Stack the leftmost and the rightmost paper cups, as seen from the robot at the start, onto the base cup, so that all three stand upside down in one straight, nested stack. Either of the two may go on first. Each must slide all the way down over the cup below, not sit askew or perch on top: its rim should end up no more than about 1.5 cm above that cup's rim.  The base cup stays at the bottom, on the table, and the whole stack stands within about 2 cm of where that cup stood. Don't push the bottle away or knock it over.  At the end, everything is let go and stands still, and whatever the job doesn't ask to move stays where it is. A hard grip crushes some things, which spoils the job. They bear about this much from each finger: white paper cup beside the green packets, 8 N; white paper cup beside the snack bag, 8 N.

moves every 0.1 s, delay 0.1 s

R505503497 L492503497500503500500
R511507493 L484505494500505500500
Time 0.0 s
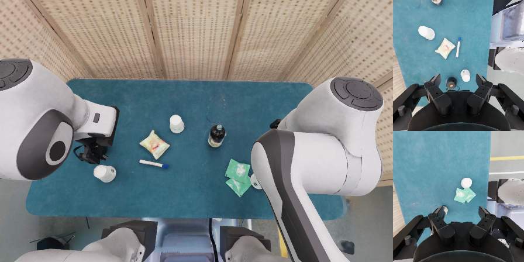C568 R557638289501600500493500400085e548554171 L433636297499600502494502400085e425555177

R519521488500500501500 L470518489500511500500
R526534482500500502500 L457531483499516500500
R529548480 L452546480500520500500
R529556479501499502500 L452555479500523500500
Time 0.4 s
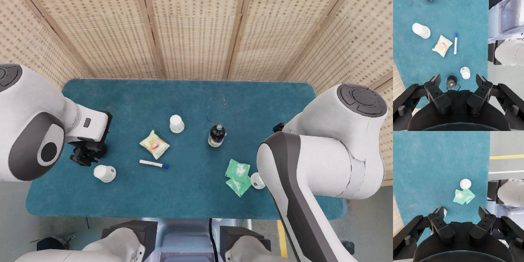C568 R563645286498600499491499400085e549554171 L423641295500600500483500402085e423555177

R526560480 L457562479501524500500
R523562481501498502500 L462565480501525500500
R520564484 L466567483501525500500
R518565486500498502500 L469569485500525500500
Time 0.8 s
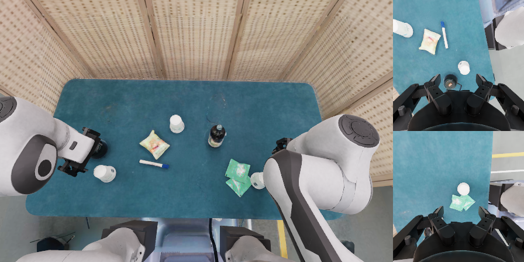C568 R569661281496600501491500400085e549553173 L410659289500600500461500408085e421554178

R516563489 L474568488500523500500
R514560491499498502500 L477567490499522500500
R511552493 L483559493499516500500
R509545495 L487551495498511501500
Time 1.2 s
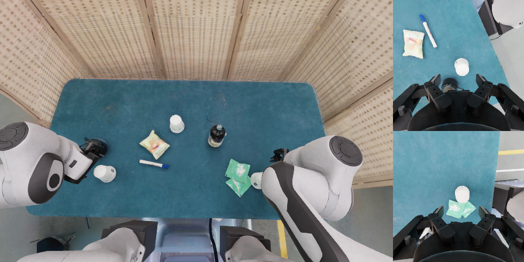C568 R572676279494600502491501400085e551550181 L404675287501600501445501417085e420551186

R506533497 L491538497498506501500
R504524498 L494527498499504501500
R502515499 L496516499500503501500
R500509499 L497509499500503500500
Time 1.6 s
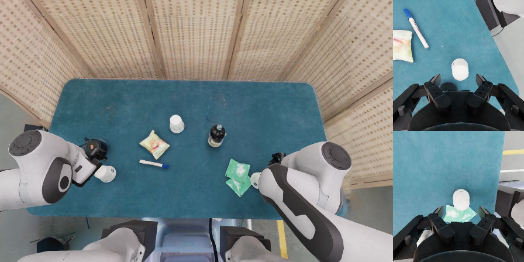C568 R574685278494600500492500400085e554547191 L402686286500600499441500419085e419548198

R500506499 L498505499
R499504499 L498503499
R499504499 L498503500
R499504499 L499502500
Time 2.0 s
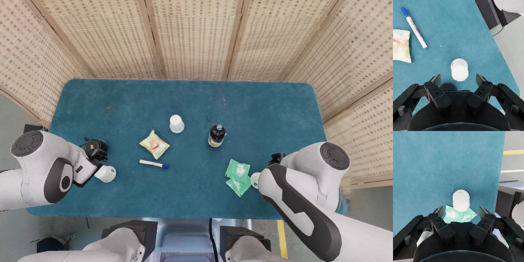C568 R574686278494600500492500400085e554547193 L402687286500600499440500420085e418547200

R499504499 L499503500
R499503499 L500502499
R498502499 L501502499
hold
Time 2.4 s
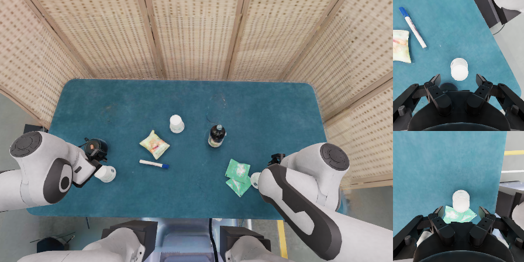C568 R574687277493600500493500400085e554547193 L401687286500600500439500421085e418547200

hold
hold
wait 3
R500504500 L499504500
R499509500 L497509500
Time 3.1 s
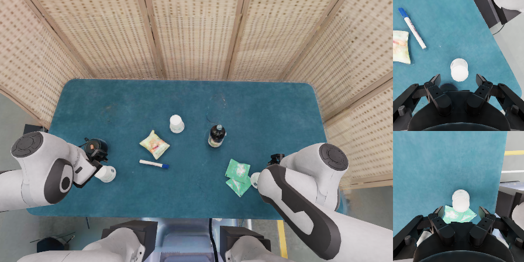C568 R574687278493600500493500400085e555547194 L401688286500600500439500421085e418547202

R498519500 L496519499
R497529499499500499500 L494528498
R498535499 L495535498
R498538499 L496538499
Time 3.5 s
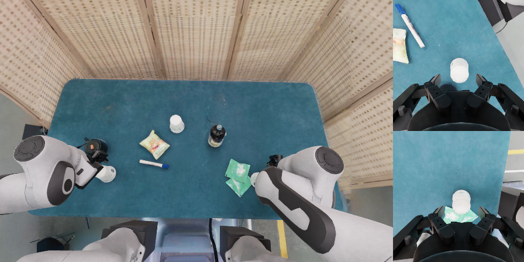C568 R573691278494600502493501400085e555546199 L401692286501600501439502421085e417547206

R499534500 L497535500
R500530501 L498531501
R501522502 L497522501
R502515503 L496515502
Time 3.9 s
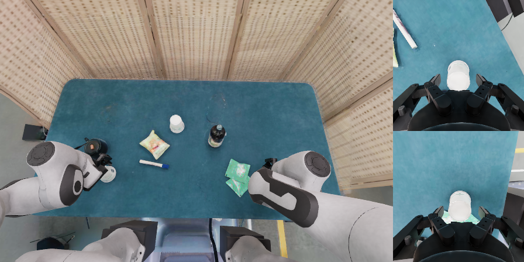C568 R572701276494600501493500400085e557546212 L401702284501600501439501421085e417547221

R503508504 L496508504
R503504505 L496504505
R502501505 L497501505
R501501505 L498501504
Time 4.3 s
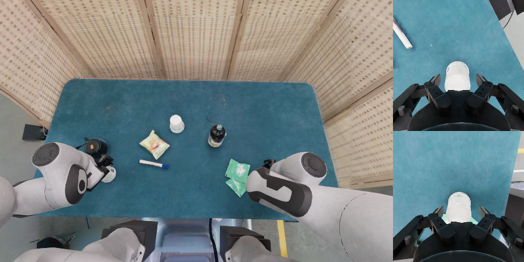C568 R572703276495600500493500400085e558547216 L400704284500600500438500421085e418547226

R501501505 L498500503
R501501505 L498500503
R501501504 L498501503
R501501503 L499501502
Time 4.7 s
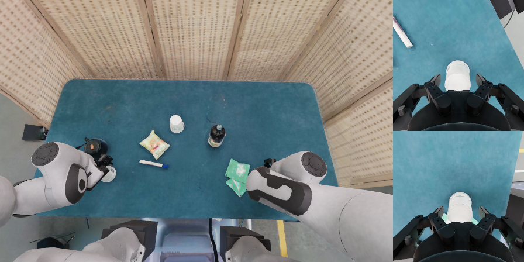C568 R573703277495600501493500400085e558547217 L400704285500600500439500421085e418547226

hold
hold
hold
hold
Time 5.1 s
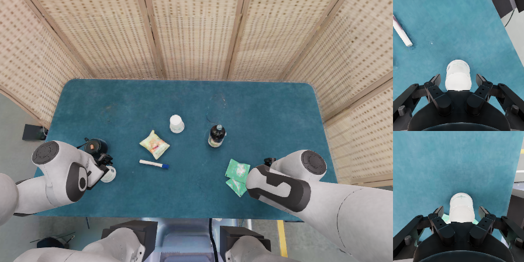C568 R573703278495600500493500400085e558547218 L400704286500600500439500421085e418547228

hold
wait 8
L501501500500500500475
L500502500500500500475
L500503500500500500478
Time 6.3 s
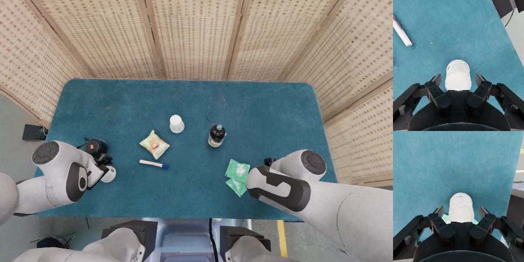C568 R573703277495600500493499400085e558547218 L400704285500600500439500421078e418547228

L500505501500500500487
L500506500500500501495
L499507501
L498507501
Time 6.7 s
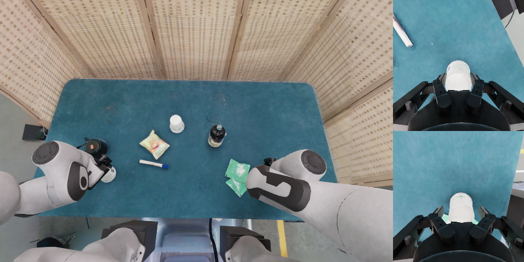C568 R573703278495600500493499400085e558547218 L400705285501600499439500421060e418548229

L498508502
L497508503
L497508503
L500500500500500500500
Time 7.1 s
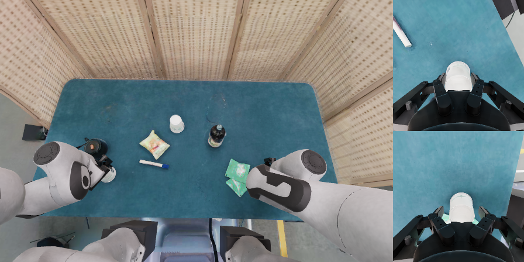C568 R573703278494600500493500400085e558547218 L400706285502600499440501420060e419548230

hold
hold
hold
L500501500
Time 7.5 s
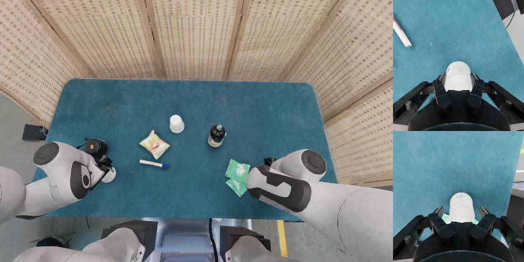C568 R573703278494600500493500400085e558547218 L400706285502600499440501420060e419548230

L500503500
L500504500
L500506500
L500507499
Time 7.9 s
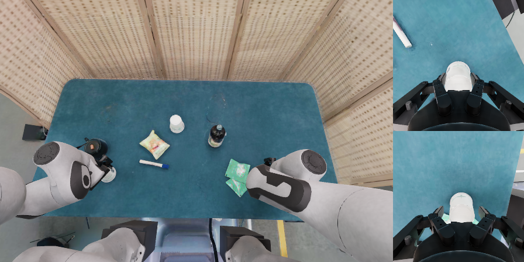C568 R573703278494600500493500400085e558547218 L401706285502600499440501420060e419548230

L499508499
L500500500500500500500
hold
hold
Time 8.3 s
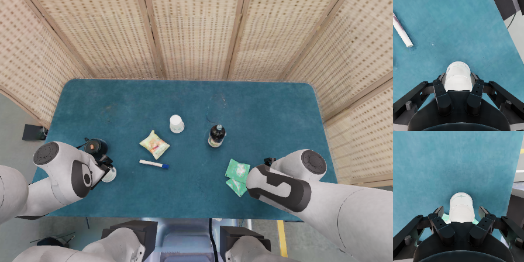C568 R573703278494600500493499400085e558547218 L401706285503600500440501420060e419548231

hold
hold
R500501500500500500475
R500503500500500500475
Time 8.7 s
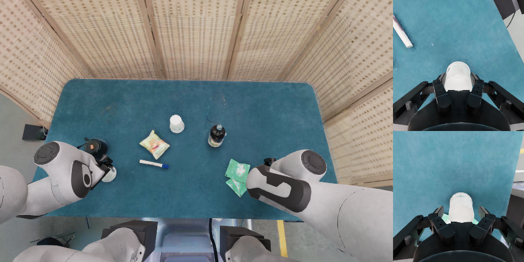C568 R573703277494600500493499400084e558547218 L401706285502600499440501420060e419548231

R499504500500500500478
R499505500500500500487
R499506501
R500508501
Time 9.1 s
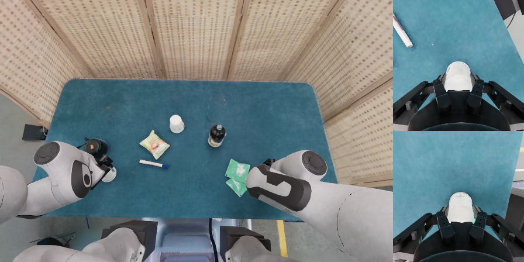C568 R572703277493600500492499400060e557547218 L401706285502600499440501420060e419548231

R501509501
R502510501
R503511502
R503511502
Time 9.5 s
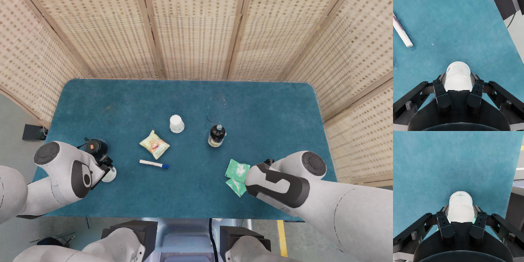C568 R572704277492600500492499400060e557547219 L401706285502600499440501420060e419548231

R504511503
R504511503
R500500500500500500500
hold
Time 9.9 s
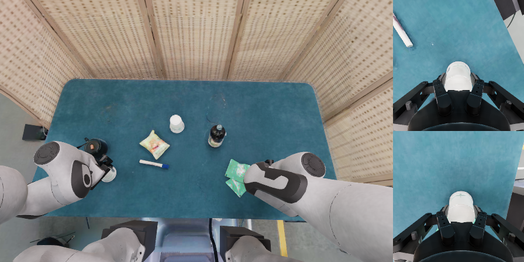C568 R571705277492600500492500400060e557547220 L401706285502600499440501420060e419548231

hold
hold
hold
hold
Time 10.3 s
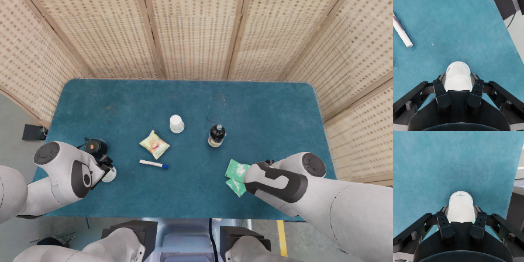C568 R571705277492600500492500400060e557547220 L401706285502600499440501420060e419548231

hold
R499495500 L502491501
R499490501 L504482503
R496479503 L517468513
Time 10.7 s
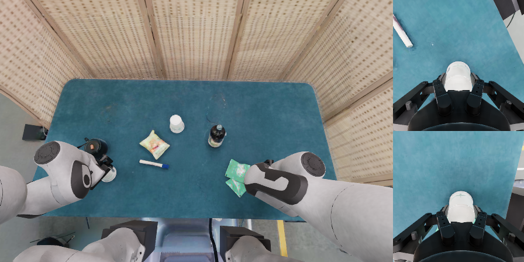C568 R571704277492600499493499400060e557547218 L401705285502600499439500420060e419548228

R495470505501501499500 L528456523
R491463509 L543453536
R486460512502501498500 L552455544
R481462515502501498500 L558463548
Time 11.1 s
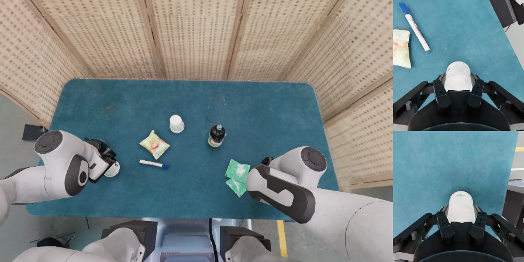C568 R569698278493600499493498400060e557546210 L409695291502600499440501420060e418546218

R478464517502501497500 L562471549
R476469520501501497500 L565479550499499501500
R475472522500501497500 L565485551
R473476524500500497500 L565491552
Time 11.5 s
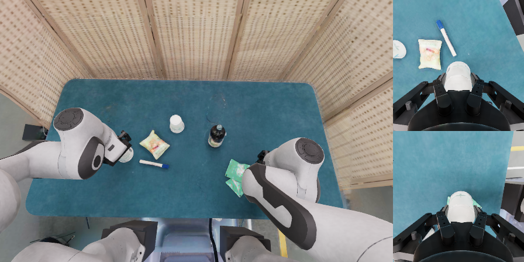C568 R561687283495600500492500400060e554546198 L429683306502600502440503420060e421546217

R470478526 L565495554497499501500
R468481527500500497500 L566500555497499501500
R466483527 L567502556496499501500
R465485527 L568506556496499501500
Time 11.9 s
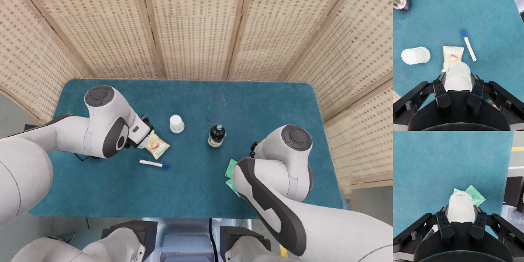C568 R553681290498600501492501400060e552546197 L447679320501600503440503420060e427547226

R464488528499501498500 L569508556496499501500
R465491527 L566512554497499501500
R466495527 L564514551497499500500
R470499524 L556518544496499500500
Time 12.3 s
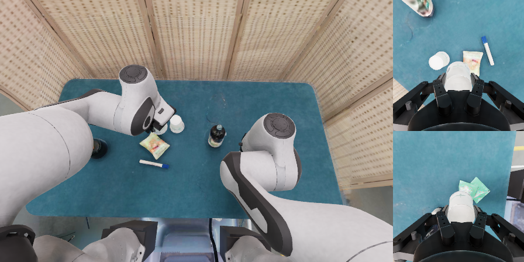C568 R544676296500600502492502400060e551546198 L465678335500600503440502420060e436550238

R474501522 L549520537496499499500
R480503517 L536520527496499499500
R484505514 L527520518497499499500
R488505510 L518517510497499499500
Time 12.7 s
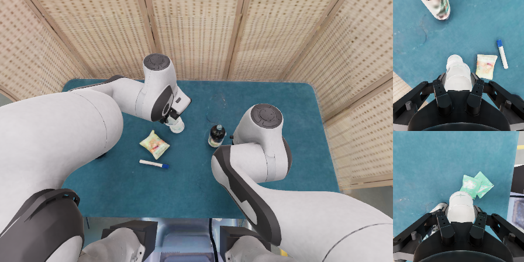C568 R539675300501600502492502400060e550546202 L475680343499600502440501420060e441554247

R490505508 L515514504497499499500
R491505506 L513511501497499498500
R491505506 L513510500497499498500
R491504506 L513510500497499498500
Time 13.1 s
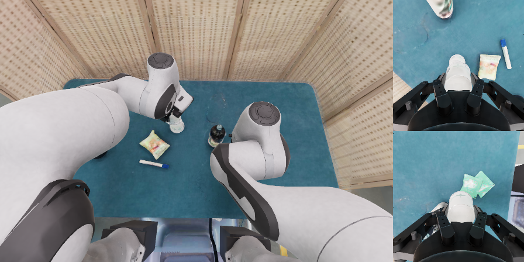C568 R539675301501600502492502400060e550546203 L475681345499600502440501420060e443555249

R491504506 L512510500497500498500
R492504505 L511509500
R495504504 L507507501
R498503502 L503504501
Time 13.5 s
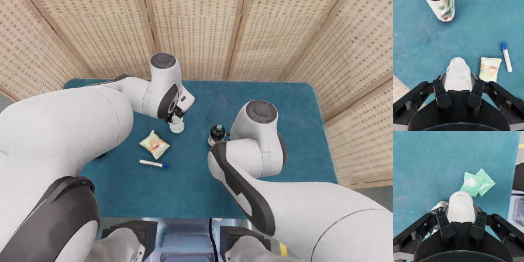C568 R536676302500600500492500400060e550546205 L478683344500600500441500419060e444556251

hold
R502499500 L498499501
R503498500 L498498500
R503498499 L498498499
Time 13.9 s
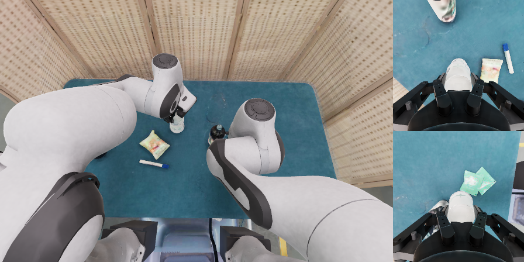C568 R536676302500600500491500400060e549546207 L479684345500600499441500419060e444557252

R502498499 L499498499
R501498499 L499498498
R501498499 L500498498
R500498499 L500498498
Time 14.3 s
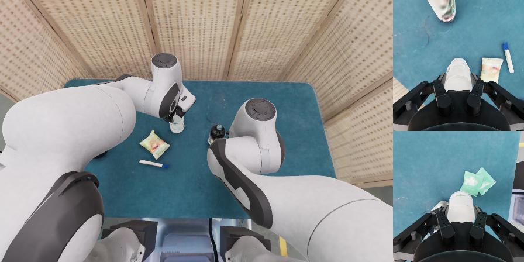C568 R536676302500600500491500400060e549546207 L478684345500600499440500420060e444557252

R501498499 L500498498
R501498499 L499498498
R501499499 L499498498
R501499498 L499499498
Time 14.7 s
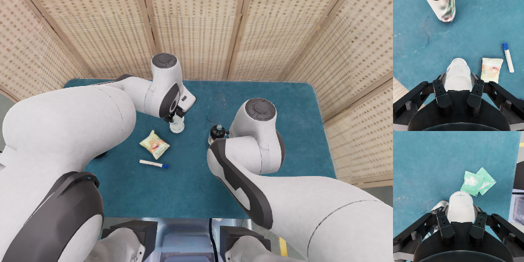C568 R536676303500600500491500400060e549546207 L479684345500600499440500420060e444557252

R501500498 L499499498
R501501498
R500501498 L499500498
R500501498
hold
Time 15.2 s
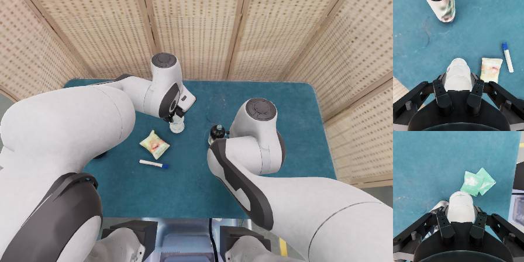C568 R537676302500600500492500400060e549546206 L478683344500600499440500420060e444557251

hold
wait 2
L500505501
L500510502
L500520502
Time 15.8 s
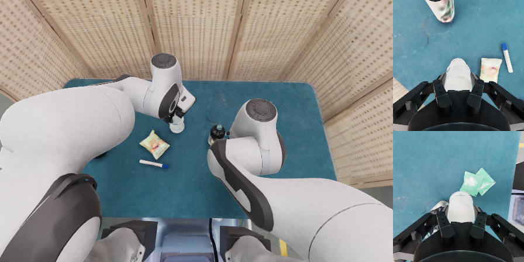C568 R537676302500600500492500400060e549546206 L478684344500600499440499420060e444557251

L501529503
L502538505
L502543507
L503543508
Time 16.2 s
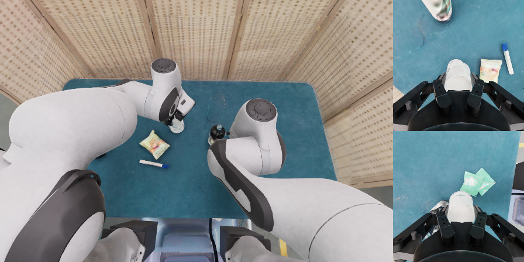C568 R537676302500600500492500400060e549546206 L477690342500600498440498420060e445559254

L503541509
L503534510
L504529510
L504521510
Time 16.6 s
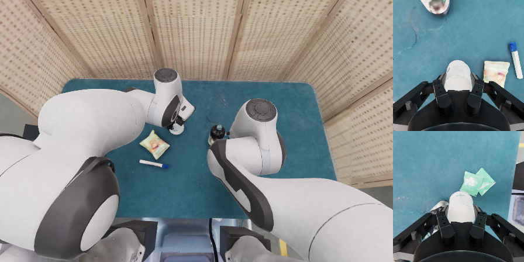C568 R537676302500600500492500400060e549546206 L477699342500600497440498420060e447562258

L504516511
L504511511
L504509511
L504508511
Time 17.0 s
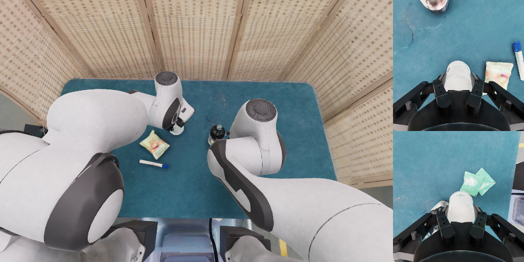C568 R537676302500600500492500400060e549546206 L477701342500600497440498420060e448563259

L504508511
L504508511
L504508509
L503506507
L502504504
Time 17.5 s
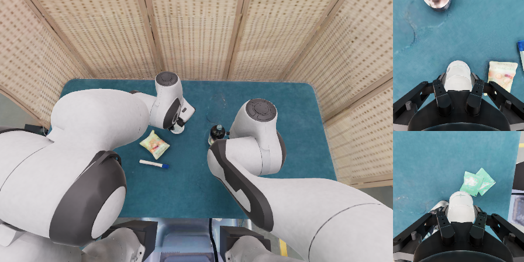C568 R537676302500600500492500400060e549546206 L478703344500600499440500420060e448564261

L501501502
hold
hold
hold
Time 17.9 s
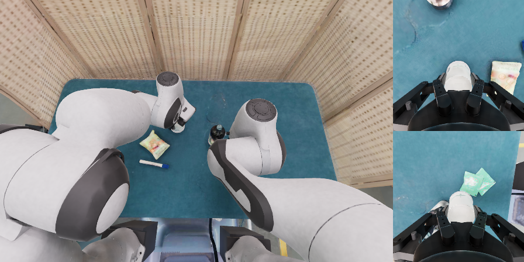C568 R537676302500600500492500400060e549546206 L478704345500600500440500420060e449565262

hold
R499492500 L500499499500500500525
R498483500 L500498499500500500525
R490465500 L500489499500500500522
R482449498 L499481499500500500514
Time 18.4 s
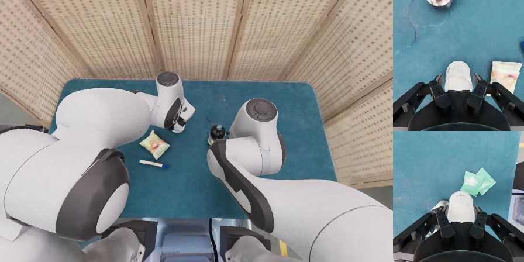C568 R536674302500600501492501400060e549546203 L478703345501600500440500420079e448564261

R465444500 L491462498500500500506
R451445502 L481446496
R439461507 L459442493
R433477512 L440444489
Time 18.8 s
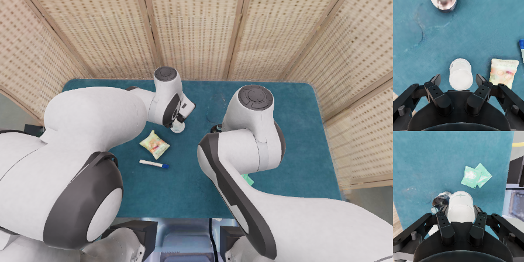C568 R524658303499600503493503400060e549546198 L477694348502600501440502420085e445561258

R433495520497502499500 L424455485
R434508528496502499500 L417465481498500502500
R438519538495502499500 L417474480498500502500
R440527546495502499500 L419478479497501502500
